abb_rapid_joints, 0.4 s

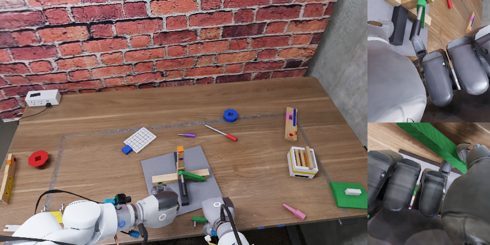R joints -70 -30 -57 -132 -107 -55 54, 324 -53 24, 5 -3 -100, -95 32 -6, 9, tips -51 -156 226, -50 -172 227, -26 -147 132, -5 -150 127, 11 -158 120. L joints 68 78 11 -144 105 -29 14, 371 80 148, 86 -7 -51, -5 -100 7, 30, tips -73 148 216, -72 186 217, -34 149 119, -14 153 120, 4 157 115. Camera 41 66 873, 64 -10 -76, -15 -99 0
T_ROB_R: MoveAbsJ [-70.4,-30.2,-56.7,-132.2,-107.5,-54.9,53.6], vmax, fine, tool0;
T_ROB_R: g_MoveTo 9.3;
T_ROB_R: Set_thumb [-51.2,-156.4,226.1];
T_ROB_R: Set_index [-50.5,-171.9,226.5];
T_ROB_R: Set_middle [-26.2,-147.2,132.5];
T_ROB_R: Set_ring [-5.1,-149.9,127.0];
T_ROB_R: Set_little [11.4,-158.2,120.4];
T_ROB_L: MoveAbsJ [67.8,78.2,11.2,-143.5,105.1,-29.3,13.8], vmax, fine, tool0;
T_ROB_L: g_MoveTo 29.5;
T_ROB_L: Set_thumb [-73.3,148.5,216.5];
T_ROB_L: Set_index [-71.8,186.5,216.8];
T_ROB_L: Set_middle [-33.8,149.3,119.4];
T_ROB_L: Set_ring [-14.3,153.1,119.5];
T_ROB_L: Set_little [3.8,157.1,114.7];

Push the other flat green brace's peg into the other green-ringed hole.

T_ROB_R: MoveAbsJ [-71.0,-28.7,-57.3,-130.4,-108.5,-56.0,52.3], vmax, fine, tool0;
T_ROB_R: g_MoveTo 0.0;
T_ROB_R: Set_ring [-5.1,-149.9,127.1];
T_ROB_L: MoveAbsJ [69.0,76.0,9.4,-143.3,106.1,-31.2,14.2], vmax, fine, tool0;
T_ROB_L: g_MoveTo 32.1;
T_ROB_L: Set_thumb [-73.3,148.6,216.5];
T_ROB_L: Set_index [-71.7,186.3,216.8];
T_ROB_L: Set_middle [-33.8,149.2,119.5];
T_ROB_L: Set_little [3.8,157.2,114.6];
